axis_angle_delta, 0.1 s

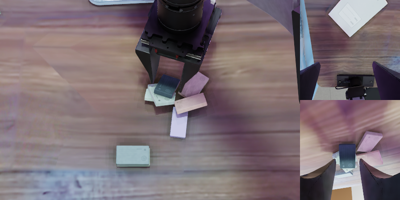R 279 -61 34, -16 -3 -99, -33 -94 8, 39. L 274 359 306, 45 1 -89, 3 -100 0, 87. Camera 0 -28 708, 34 -1 -94, 1 -100 1

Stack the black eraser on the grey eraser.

right position: -0.1 0.0 -0.6; rotation: -0.39 0.55 0.73 0.5; gripper: 4.0
left position: 0.0 0.0 0.0; rotation: 0.19 -0.90 -0.39 0.1
